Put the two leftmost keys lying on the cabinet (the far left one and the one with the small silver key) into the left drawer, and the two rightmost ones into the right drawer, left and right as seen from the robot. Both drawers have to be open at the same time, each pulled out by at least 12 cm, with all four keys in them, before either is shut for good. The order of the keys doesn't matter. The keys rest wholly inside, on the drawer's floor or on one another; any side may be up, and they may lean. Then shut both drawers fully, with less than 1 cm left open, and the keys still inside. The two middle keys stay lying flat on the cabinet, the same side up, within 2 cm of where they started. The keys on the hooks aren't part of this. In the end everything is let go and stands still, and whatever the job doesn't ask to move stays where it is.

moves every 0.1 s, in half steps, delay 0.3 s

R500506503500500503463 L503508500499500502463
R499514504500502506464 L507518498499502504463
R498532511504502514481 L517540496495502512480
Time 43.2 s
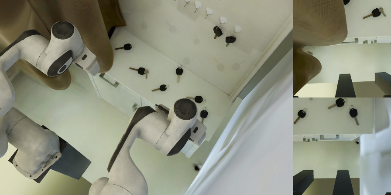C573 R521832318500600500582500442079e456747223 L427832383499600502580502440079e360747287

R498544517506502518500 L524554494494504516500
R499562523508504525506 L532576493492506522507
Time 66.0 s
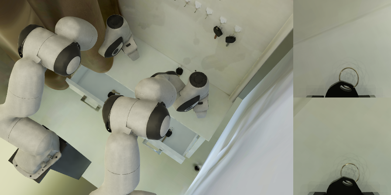C573 R553907369514599501510500400034e485776316 L469908435512599507553500415032e413775371

R497466495 L497468495
R497468495 L497470495
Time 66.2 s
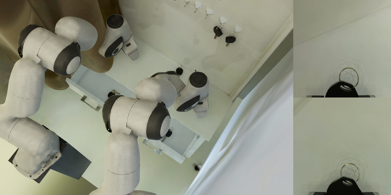C573 R553906369514599501510500400034e484775316 L469906435512599507553500415032e413774371

R497478495 L498480496
R497486497 L498486496
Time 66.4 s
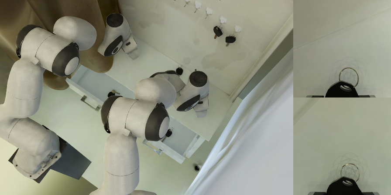C573 R553903369514599502510500400034e483773314 L469903435512599507553500415032e412772369

R500494497 L500496497
R501496498
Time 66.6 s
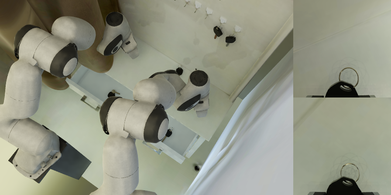C573 R552900369514599501510500400034e483772313 L468900435512599507553500415032e412770368

hold
hold
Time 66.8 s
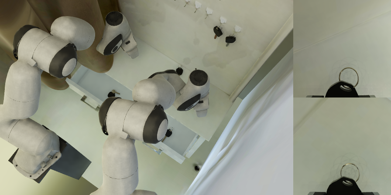C573 R552900368514599501510500400034e483771313 L468900435512599507553500415032e411770368

hold
hold
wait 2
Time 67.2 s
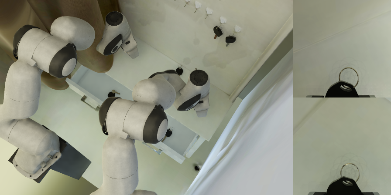C573 R552900368514599501510500400034e483771313 L468900434512599507553500415032e411770368

hold
hold
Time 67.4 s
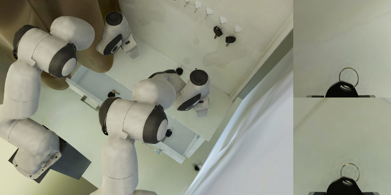C573 R552900368514599501510500400034e482771313 L468900434512599507553500415031e411769368

hold
R492498493500494500490 L508496488
R484496488500488500490 L517494477
R464490474502476501490 L528488445
R450486463500466503490 L537484423502496501490
R438482449500458503490 L525482395500490503490
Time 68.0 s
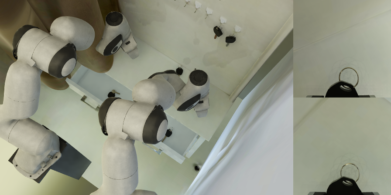C573 R551899367514599501514499401034e482769311 L470899432512599507553499415031e412769366

R433480446499452502490 L512482384500484503490
R428486443497452500490 L482486379500476503490
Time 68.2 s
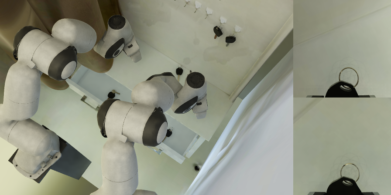C573 R545898364513599503527499404034e482765308 L474898424512599506554499416031e413766362

R426490442494452498490 L464490382500470503490
R426500442492454493490 L437496398500468503490
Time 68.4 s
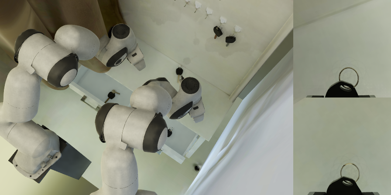C573 R538896358511599504544499410034e481760302 L476896412511599506558499419031e415762356

R426504442491456492490 L425498415499466502490
R435520452491462492490 L411508447499472502490
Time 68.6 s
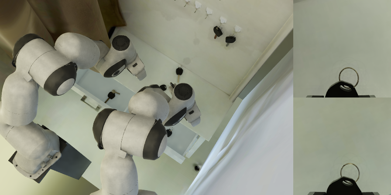C573 R530895352511599504560497420034e480756297 L472895399509599507567499426031e415757349

R445532463492470493490 L408516466499478502490
R465560483497482495490 L420542495502486501490
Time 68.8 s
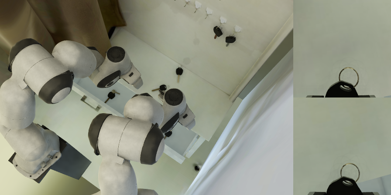C573 R522896346513599502572492432034e477754295 L464895390507599507576499435031e413754344

R474580496498490496490 L435562508
R484596510 L457590519
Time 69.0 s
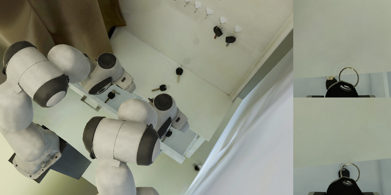C573 R516898341515599501580489441034e475754296 L454896386506600507581500442031e411752342

R487598518503500503490 L468604522
R483596523505502507490 L475608526
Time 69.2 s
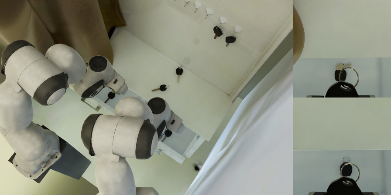C573 R512906340516599500582487444034e475759302 L447902386505600508583500444032e412755347

R484596518506502508490 L474608528
R484588518506500508490 L475596526
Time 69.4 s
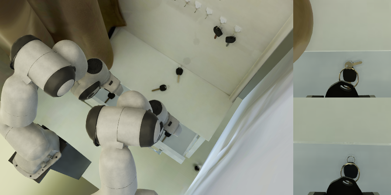C573 R510917341516599500582487445034e478767310 L443913388505600508583500444032e417763355

R484580515508500509490 L479590521
R491558511508500509490 L488566514
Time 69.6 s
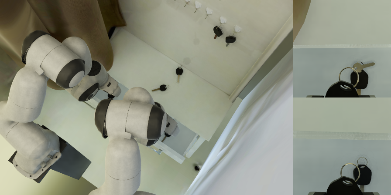C573 R509926343513599502582490444034e483776316 L439924390505600508583500444032e421773364

R498540509508500509490 L494552510
R499522504505500507490 L500528506
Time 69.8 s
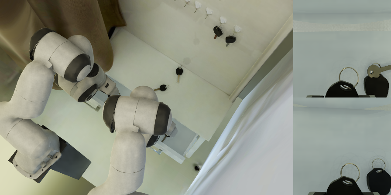C573 R507935344510599504583494444034e488783320 L436933392505600508583500444032e422782370

R499514504 L502516504
R499506504502500501514 L502506501500500500514
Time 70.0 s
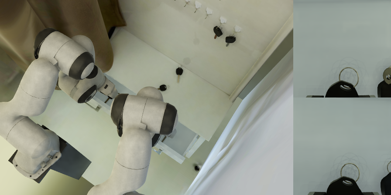C573 R506939344507600506583498444034e493788321 L436939393505600508583500444032e423788373

R497504503502500501510 L502504501500500500510
R502502501502500501510 L502504501500500500509
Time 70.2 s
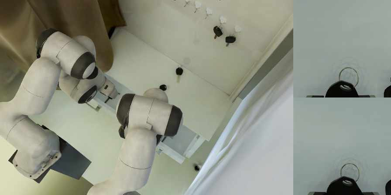C573 R507941344506600507583499444034e496789321 L436941393505600508583500444032e424790374

L502504501
R502490501 L502490501
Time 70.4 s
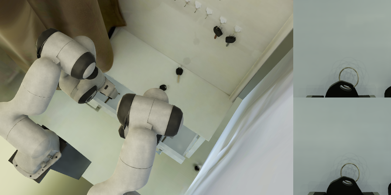C573 R506941345505600507583500444042e496790321 L436941393505600508583500444041e424790374

R499478502 L502476501
R500442494 L502440494497500500500
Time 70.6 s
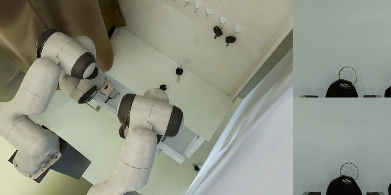C573 R506941345505600507583500444043e496790321 L436941393505600508583500444040e424790374

R502416489496500502500 L500416487
R507390480492500503500 L508392478493500505500
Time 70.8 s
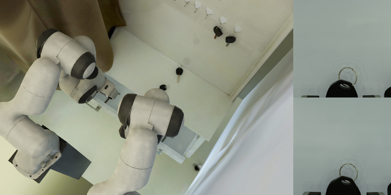C573 R506939345505600508583500444043e496787320 L436939393506600508583500444040e423787373

R512384476490500505500 L512386471492500506500
R513394472492500506500 L520394467491498508500
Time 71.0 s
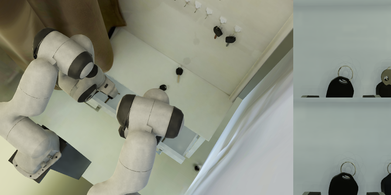C573 R506931344505600507583500444043e495780316 L436930392506600507583500443040e420779370

R513408472492500506500 L517408467492498506500
R511442481495500503500 L510444479493500505500
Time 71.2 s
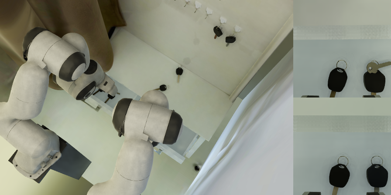C573 R508919342503600504583500444043e492768307 L438919390503600504582500443040e416768362

R508464491 L505464488
R501490496 L501490496
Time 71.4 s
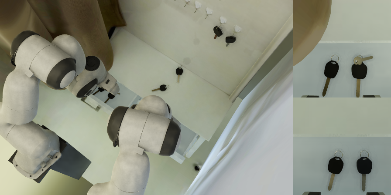C573 R509909339501600501583500444043e490759299 L440908386501600501583500444040e411759354

L501498496
hold
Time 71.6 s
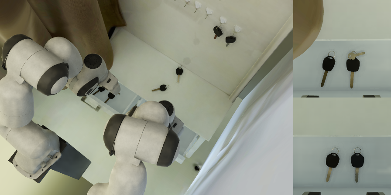C573 R510904338500600501583500444043e489755294 L440904385500600500583500444040e409755350

hold
hold
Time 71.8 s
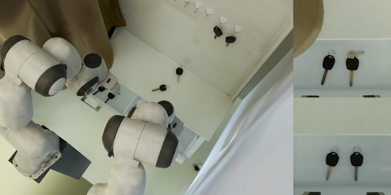C573 R510904338500600501583500444043e489755294 L440904385500600500583500444040e408754349

R493500489496500502472 L493502489497500503474
R485502477495500503472 L487502475495500503474
R468504449491500508488 L471504448492500506489
R455506427488500508509 L458502427488500508510
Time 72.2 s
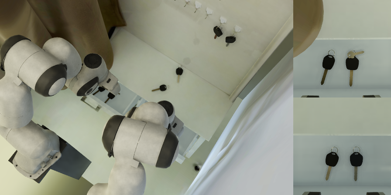C573 R509904337500600499583500444028e489754293 L440904384500600499583500444026e408754349

R443510409485500511500 L446508406485500511500
R440512407485502511500 L446510403482500511500
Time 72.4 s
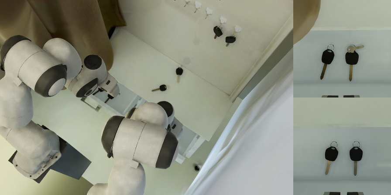C573 R507905333498600496583500444013e488754292 L438905380498600496583500444013e408754348

R450532423488502511500 L454532421487498510500
R466550444492500506500 L467548443490498505500
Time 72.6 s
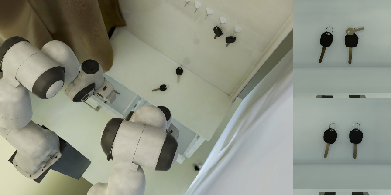C573 R501906323494599490583499444015e488753290 L432906370493599491583500443014e407752347

R482574474 L485572471
R492586491 L495584488
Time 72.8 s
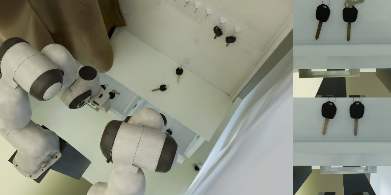C573 R495908313490598485583500444015e489753291 L426908360489598485583500444014e408753347

R505570510 L505568510
R511550515 L510550516
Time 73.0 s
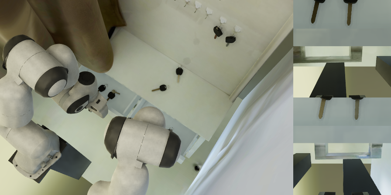C573 R492915309489598482583499444015e493759298 L424915356488598482583500444014e413759353

R519520530 L521520531
R524508536504500498500 L524508539504502498500
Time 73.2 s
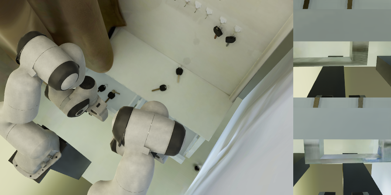C573 R492924310489598483583499444015e496767305 L424924356489598482583500444014e418766359

R534502550511500493500 L532502551511502493500
R540502561515500489500 L540502561516500490500
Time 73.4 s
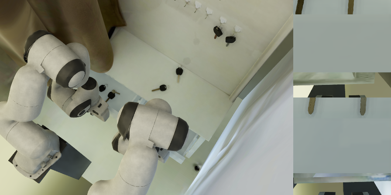C573 R494926312489598483582500443015e498770308 L426926359489598483583500444014e420770361

R545504567519500487500 L545502567519500487500
R546504569519500487500 L545502570519500487500
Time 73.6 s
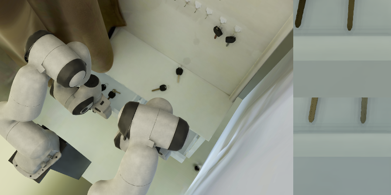C573 R497926317490599486582500443015e498770308 L429926363491599486583500444014e421770361

R549504571520500486500 L548502573522502487500
R548502570520498486500 L548502573520502489500
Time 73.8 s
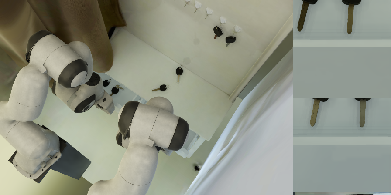C573 R502926324495600492582500443015e498771309 L433926370495600492583500444014e422772362

R545502565519498487500 L545500567518500489500
R540502558516500490500 L540500561515500489500
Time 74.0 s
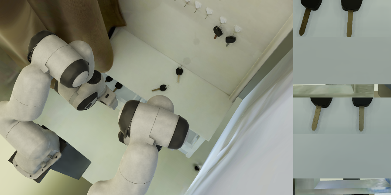C573 R507926331500600500582500443015e499773310 L438926377500600499583499444014e423773362

R532502546510500495500 L529500546511500493500
R526502538505500497500 L521500537507500498500
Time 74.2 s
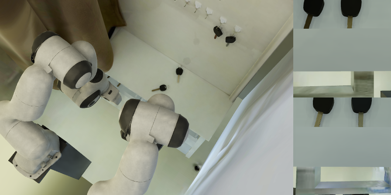C573 R511926338505600507583500444015e499775312 L443927384504600506583500444014e425775363

R514502520 L513500522
R508502512 L508500515
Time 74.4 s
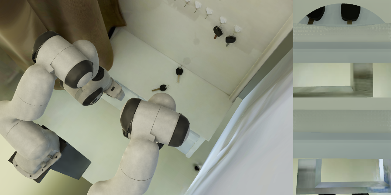C573 R515927342507599511583500444015e500776312 L446927389508599510583499444014e425776363

R503502505 L503500508
R503502503 L500500506
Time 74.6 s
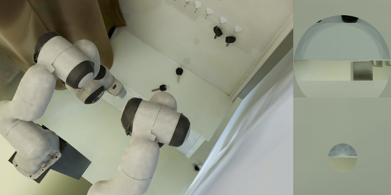C573 R516927345507599511583500444015e500777313 L448927391507599511583500444014e426777363

L500500506
L500500506
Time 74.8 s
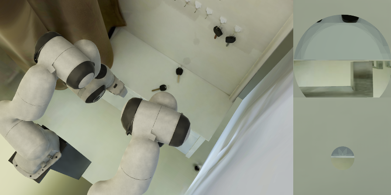C573 R516927345507599511583500444015e500777313 L448927391507599511583500444014e426777363

L500500506
L500500506
L500500506
L500500506
L500500506
R497498497 L497498500
R494496492 L494496495
R485492477 L484492481
R476486464 L476486466
R470466458497500503500 L473466458497500500500
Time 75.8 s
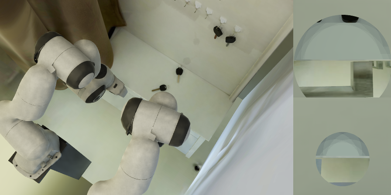C573 R516927345508599511583500444015e500777313 L448927391507599511583500444014e426777363

R470448461495502503500 L476450461496500502500
R476422469490502505540 L479424469490500505540
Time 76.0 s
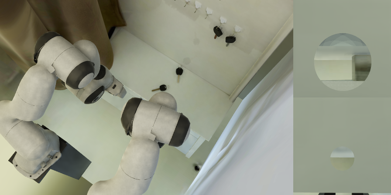C573 R514926342508599511583500444015e499776312 L445926388507599511583500444014e426775362

R479408472488500508540 L482412474488500508540
R484408479488500508540 L489410480488500508540
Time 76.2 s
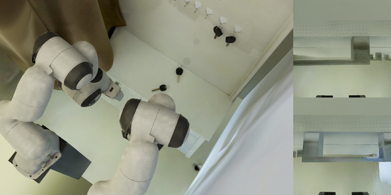C573 R512921338507599510583500444015e497771309 L443921384507599510583500444014e423770359

R490418478488500508528 L487418481488500508527
R490448484492500506516 L489448485492500506515
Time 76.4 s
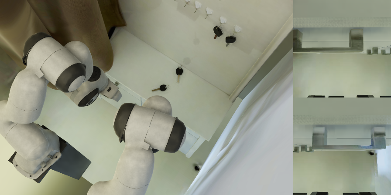C573 R509912336504600506583500444050e493762301 L441912382504600506583500444050e417761353

R492468488495500503505 L494466492495500503500
R498490490 L494492495
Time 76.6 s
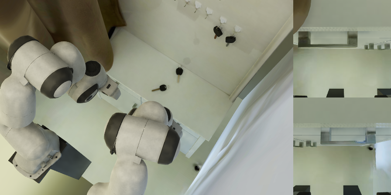C573 R509903334502600502583500444074e488754292 L440903380501600502583500444074e410754346

R497498492 L497500495
R495500496
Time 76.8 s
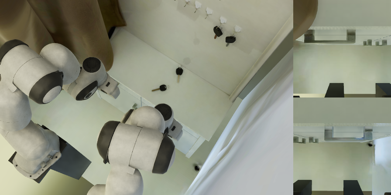C573 R508899334500600501583500444077e485751288 L440899380500600500583500444076e406750343

R498500496
R498500496
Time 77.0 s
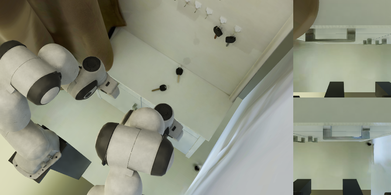C573 R508899333500600500583500444077e485750288 L440899380500600500583500444076e406750342

R498500496
R498500496
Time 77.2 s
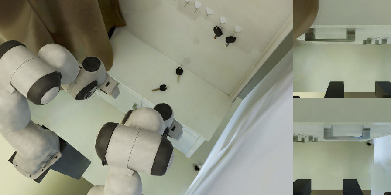C573 R508899333500600500583500444077e485750288 L440899379500600500583500444076e406750342

hold
hold
hold
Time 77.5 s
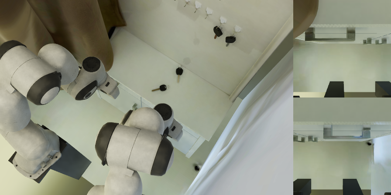C573 R508899333500600500583500444077e485750288 L440899379500600500583500444076e406750342

hold
hold
